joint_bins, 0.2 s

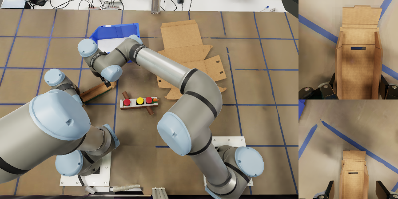R joints 137 -44 63 -110 -90 105, 427 292 86, -1 0 -100, -85 -53 0, 66. L joints -55 -90 -147 -33 90 -86, 334 445 14, 0 0 -100, 85 52 0, 63. Camera 28 52 959, 31 -1 -95, 0 -100 1

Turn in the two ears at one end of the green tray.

128 128 128 128 128 128 192 128 128 128 129 128 127 163
